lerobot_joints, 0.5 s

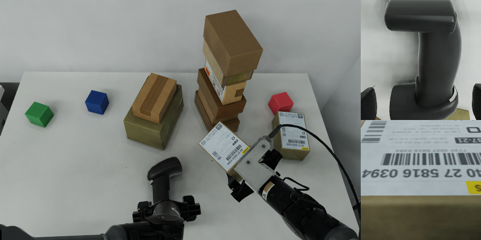R joints 18 72 -20 -23 -13 -10, 298 -183 110, 76 30 -58, 59 -69 42, 80. L joints -74 99 -61 38 54 75, 203 1 80, 52 0 -85, -11 99 -7, 78. Camera -19 -9 779, 55 -3 -83, -1 -100 3
{"right_j1.pos": 18.1, "right_j2.pos": 72.1, "right_j3.pos": -20.5, "right_j4.pos": -23.0, "right_j5.pos": -12.7, "right_j6.pos": -10.0, "right_grip.pos": 85, "left_j1.pos": -74.1, "left_j2.pos": 98.8, "left_j3.pos": -61.3, "left_j4.pos": 38.3, "left_j5.pos": 54.0, "left_j6.pos": 74.9, "left_grip.pos": 83}

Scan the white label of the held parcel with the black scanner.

{"right_j1.pos": 18.1, "right_j2.pos": 72.1, "right_j3.pos": -20.5, "right_j4.pos": -22.9, "right_j5.pos": -12.7, "right_j6.pos": -10.0, "right_grip.pos": 42, "left_j1.pos": -74.7, "left_j2.pos": 98.1, "left_j3.pos": -60.7, "left_j4.pos": 42.8, "left_j5.pos": 57.3, "left_j6.pos": 74.9, "left_grip.pos": 83}
